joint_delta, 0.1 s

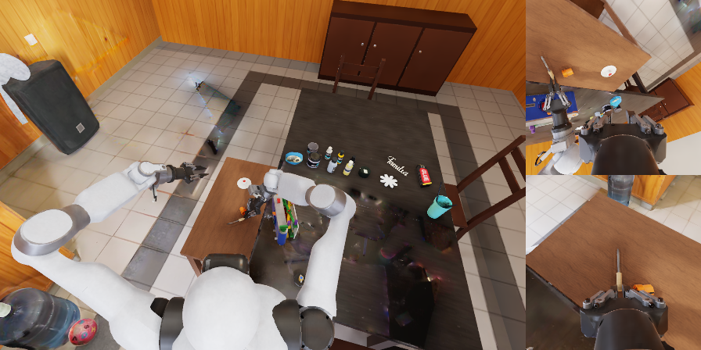R joints -132 -74 70 71 68 4 -54, 526 5 35, -12 47 -88, 94 34 6, 10. L joints -82 -42 129 -92 94 5 -30, 624 179 272, 55 -62 -55, 83 44 33, 28. Camera -119 -62 1162, 63 -1 -77, 1 -100 2

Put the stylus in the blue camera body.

R511503504502503498495490 L500500500500500500500501
